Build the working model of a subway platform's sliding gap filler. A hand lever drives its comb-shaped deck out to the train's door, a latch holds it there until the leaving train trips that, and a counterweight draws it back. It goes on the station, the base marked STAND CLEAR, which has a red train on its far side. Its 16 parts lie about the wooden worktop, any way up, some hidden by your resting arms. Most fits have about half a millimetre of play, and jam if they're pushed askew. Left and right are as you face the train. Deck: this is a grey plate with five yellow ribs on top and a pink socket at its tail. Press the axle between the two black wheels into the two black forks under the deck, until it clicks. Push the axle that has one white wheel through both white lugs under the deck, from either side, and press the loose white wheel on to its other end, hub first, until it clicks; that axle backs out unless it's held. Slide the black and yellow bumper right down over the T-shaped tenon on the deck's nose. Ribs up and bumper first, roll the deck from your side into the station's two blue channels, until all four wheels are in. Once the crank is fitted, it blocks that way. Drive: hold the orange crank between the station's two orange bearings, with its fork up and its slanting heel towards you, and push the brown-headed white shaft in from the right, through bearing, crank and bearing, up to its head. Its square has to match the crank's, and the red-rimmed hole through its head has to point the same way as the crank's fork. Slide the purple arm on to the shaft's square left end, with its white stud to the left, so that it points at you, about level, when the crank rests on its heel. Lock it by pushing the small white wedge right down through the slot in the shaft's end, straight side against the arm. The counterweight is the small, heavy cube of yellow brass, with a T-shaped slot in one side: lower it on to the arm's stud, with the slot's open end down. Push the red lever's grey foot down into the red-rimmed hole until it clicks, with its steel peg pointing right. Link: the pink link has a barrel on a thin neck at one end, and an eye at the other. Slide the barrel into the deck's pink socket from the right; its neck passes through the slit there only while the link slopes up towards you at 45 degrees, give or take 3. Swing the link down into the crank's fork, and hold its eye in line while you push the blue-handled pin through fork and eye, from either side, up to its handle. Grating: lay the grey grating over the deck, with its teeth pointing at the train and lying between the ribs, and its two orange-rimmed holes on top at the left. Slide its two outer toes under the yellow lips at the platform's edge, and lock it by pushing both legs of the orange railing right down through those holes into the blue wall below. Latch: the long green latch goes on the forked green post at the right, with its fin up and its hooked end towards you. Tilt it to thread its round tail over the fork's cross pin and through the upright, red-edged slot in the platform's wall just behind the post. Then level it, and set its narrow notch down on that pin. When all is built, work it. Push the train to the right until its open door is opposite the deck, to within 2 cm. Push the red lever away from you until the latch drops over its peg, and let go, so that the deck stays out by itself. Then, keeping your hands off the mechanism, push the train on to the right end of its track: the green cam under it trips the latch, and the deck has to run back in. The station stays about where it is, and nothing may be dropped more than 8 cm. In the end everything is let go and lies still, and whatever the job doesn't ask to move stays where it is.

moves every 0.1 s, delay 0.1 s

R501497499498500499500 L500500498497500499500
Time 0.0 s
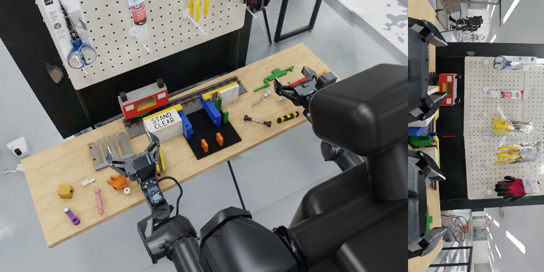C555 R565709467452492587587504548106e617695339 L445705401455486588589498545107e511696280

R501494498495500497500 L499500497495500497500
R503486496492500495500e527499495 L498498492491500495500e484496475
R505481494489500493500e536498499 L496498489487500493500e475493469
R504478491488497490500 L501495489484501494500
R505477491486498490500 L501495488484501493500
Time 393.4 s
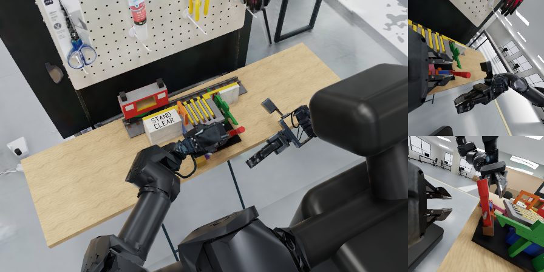C555 R534734392420541456512583555025e640673385 L514718412562546564543548424027e465676294

R502496501507507495500 L468485502499491502500
R501496501507507495500 L467486504499490502500
R501496502507507496500 L467485504499491502500
R502497500505504498500 L478490503500494501500
R502497501505505497500 L476491504500493502500
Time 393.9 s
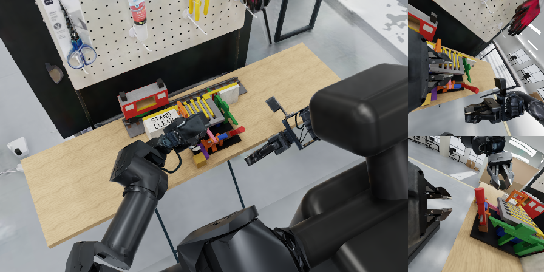C555 R533732394419552472526574562025e647673381 L498711414550549572553549430027e460672290

R501497503506507496500 L470491504499491502500
R500496501507507496500 L464489505499490503500
R501498500504504497500 L476492503500493502500
R500497499504504497500 L476492504500493502500
R501497504507507496500 L469494505499491502500
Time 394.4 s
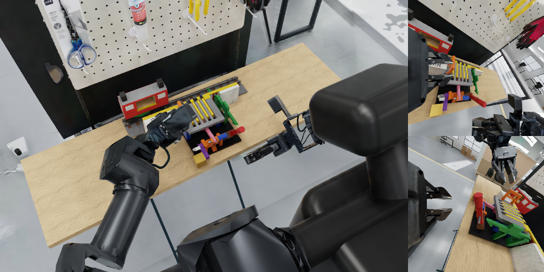C555 R533731395421560487538565566025e650673378 L484708416537552577560550437027e458670289

R500494501507507496500 L463492506499490502500
R501498500504505497500 L474493504500493502500
R500497500504504498500 L474496504500492502500
R500497502507506496500 L468498505499490502500
R499495501508507496500 L462497506499490503500
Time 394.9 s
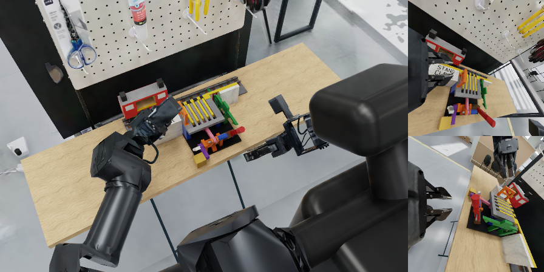C555 R533729397425566503550554568025e652674375 L469706418523554581567551446027e457668289

R498496499504504498500 L474496505500493502500
R498497499504504497500 L474499505500493502500
R499496503507507496500 L469502505500491502500
R497494500507507497500 L462502506499489502500
R499498497504504498500 L475500504500493502500
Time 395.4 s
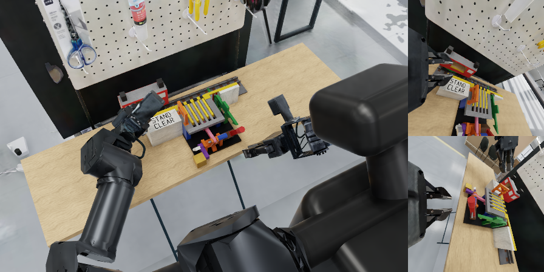C555 R532727399431570520561541567025e651677373 L453706421509556582572553456027e456668291

R498497498504504497500 L475501505500493502500
R499497501506506495500 L469506505499491502500
R496495499507507497500e491511489 L464506506499489502500
R497497498504504498500e494509490 L476503504500493502500
R498497497504504498500 L480504505500494501500
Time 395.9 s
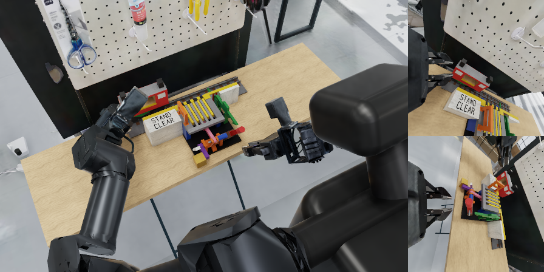C555 R532726400439571535571530564025e649680370 L438709423494557582576556466027e457668295

R499496503506506497500 L480507507500494501500
R498497498505505497500 L481507507500494501500
R498497498504504497500 L486506506500496501500
R498498498502502499500 L491503504500497501500
R497497500504504498500 L495503505
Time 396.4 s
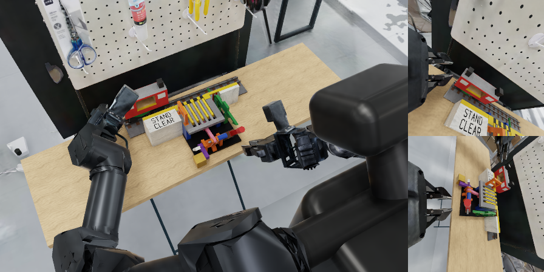C555 R532724401446571546578520560025e645683366 L429712426486557581577557473027e458669300

R499497502507506496500 L497505506
R496496498506505497500 L497505506500499500500
R497497498504505498500 L497503505
R497495500506507496500 L499501503
R498495501509509494500
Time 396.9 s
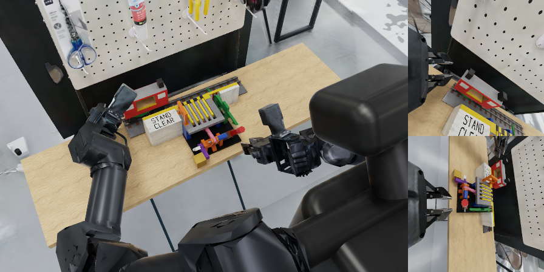C555 R532722402457568559585509552025e640686364 L428714428484557580578558474027e459669303

R495496499505504497500
R496498498502502499500
R499498502504503498500
R498499499502502499500e494505492
R498500498e497503493
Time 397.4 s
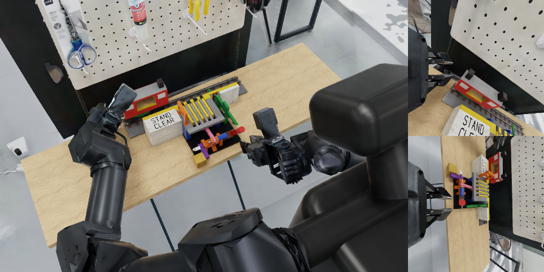C555 R531720403466564569589500545025e635689362 L428714428484557580578558474027e460669303

hold
hold
hold
hold
R500500500500500500474 L501500500499500500472
R500500500500500500474 L501500501500500500472
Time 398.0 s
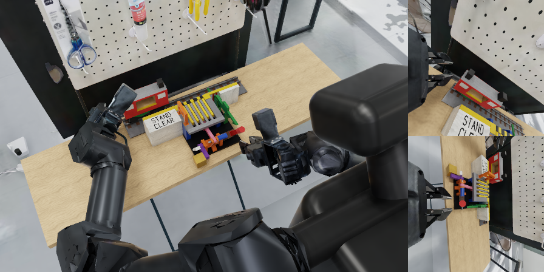C555 R531720402466564569590500545020e634690360 L428714428484558580578558474022e460669303

R500500500500500500486 L503499502500500500484
L505500503
Re499503492 L509500504
Re498504490 L511500506
L512500506
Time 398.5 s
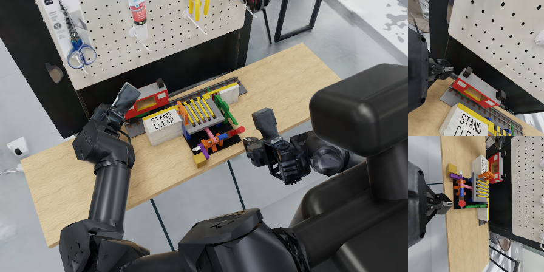C555 R531720403466564569589499545000e633690359 L430714429484558580578558474000e460670304

L512500506
L514499507
L516499508
L521499511
Re498503491 L525499513
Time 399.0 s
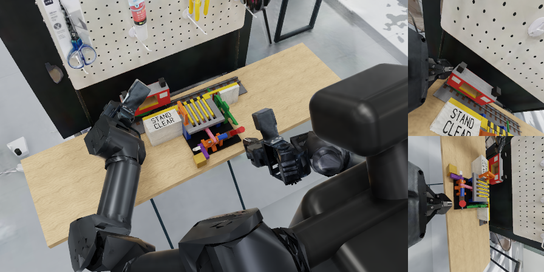C555 R531720402466564569590500545000e633691357 L437714432483558580578558475000e463671307

Re498503489 L528499514
L528499514
L529499515
L529498515
L529498515
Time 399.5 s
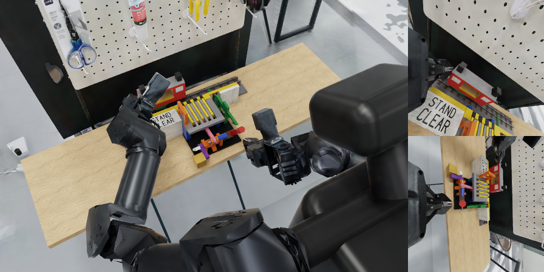C555 R531720402466564569590500545000e632691355 L449715439483558580578558475000e468673313

L528498514
Re498502492 L518499509
Re498502491 L514499507
L513499507
L514499507
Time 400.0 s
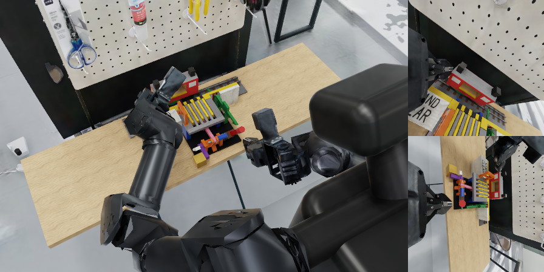C555 R531720403466564569590500545000e632692353 L459714444483558580578558474000e473675318

L512499506
L509500505
L508500504
L506500503
L506500503
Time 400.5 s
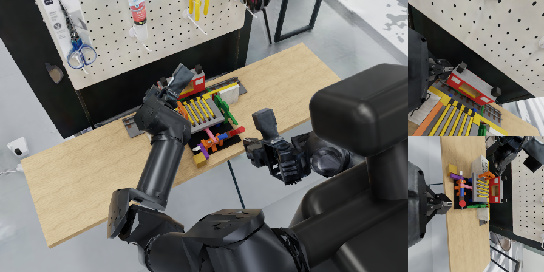C555 R531720402466564569590500545000e632692353 L464714446484558580578558474000e475675320

L502499501
L498499499
Re498502494 L496500498
Re498502494 L495500497
L496500498
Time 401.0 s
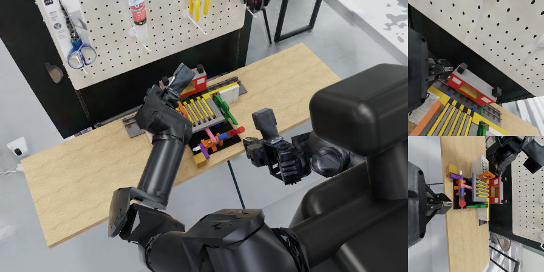C555 R531720403466564569589500545000e632692352 L465714447484558580577558474000e475675320

L498501498
hold
L499501499
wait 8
R499500502
R498499505
R496498508
R495497510
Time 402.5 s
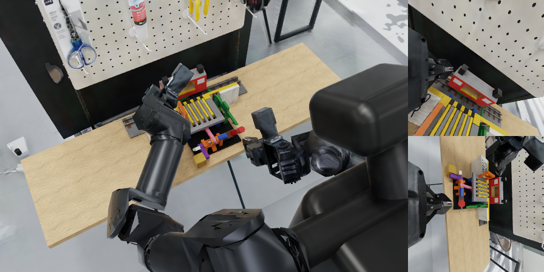C555 R530720403466564568589500545000e631693352 L464714446484558580578558474000e475675320

R494495511
R494493512
R493491515
R492491517
R491491519
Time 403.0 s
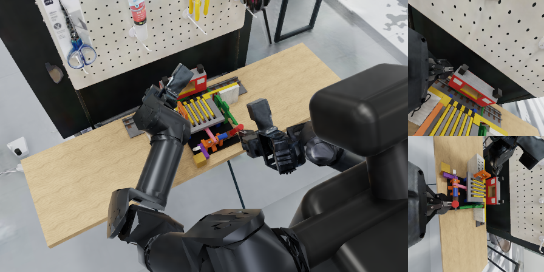C555 R527718409466565568589500545000e627692355 L464714446484558580578558474000e475675320

R491492519
R494494514
R495496512
R495498511
R495498511
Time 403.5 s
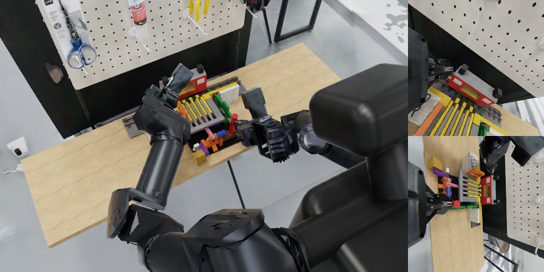C555 R524715416466565568589500545000e622692360 L464714446484558580578558474000e475675320

R496498509e498496512
R497499507e500496512
R498500508
R498500508
R498500508
